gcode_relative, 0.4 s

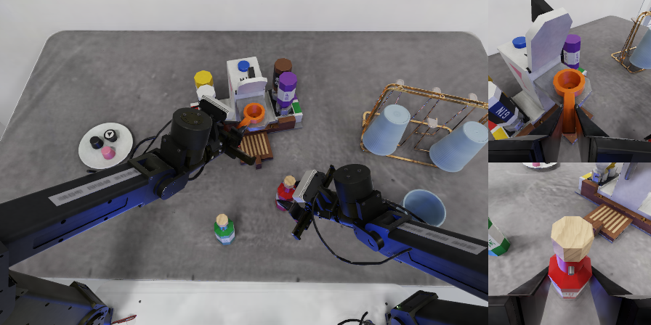R 260 -86 63, 43 68 -59, 85 -53 1, 40. L 373 21 161, 70 -52 -49, -59 -81 1, 14. Camera -1 -3 726, 46 2 -89, 2 -100 -1

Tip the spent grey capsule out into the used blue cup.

T1 G91 G1 X-27.7 Y-51.0 Z0.4 A0.0 B-0.3 C-17.3 S0.0
T2 G91 G1 X-0.5 Y0.5 Z0.5 A0.1 B0.0 C0.0 S0.0
